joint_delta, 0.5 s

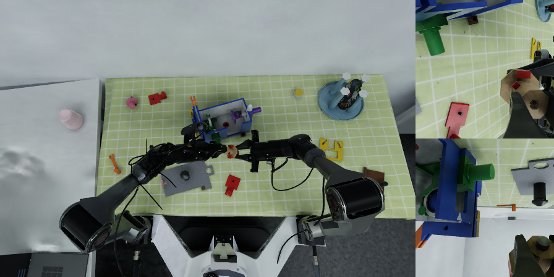R joints 15 94 -39 84 56 43, 245 -50 131, 7 87 -49, -100 6 -5, 22. L joints -36 80 -49 -56 29 -1, 245 4 181, 26 -71 -65, -3 -68 73, 25. Camera -4 -1 999, 33 5 -94, 0 -100 -6

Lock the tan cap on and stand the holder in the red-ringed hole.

R500499500500499500488 L478526499477472514489
